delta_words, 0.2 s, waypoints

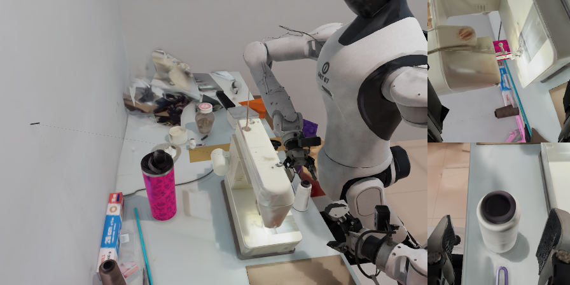R 313 705 757, 10 37 -92, -99 0 -10, 79. L 317 663 529, -55 27 79, 16 96 -22, 110. Camera 819, 0 58 81, 100 0 0

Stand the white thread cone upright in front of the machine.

R left 3 up 15 away 31 tipaway 0 open 1 L right 0 tipaway 0 open 1
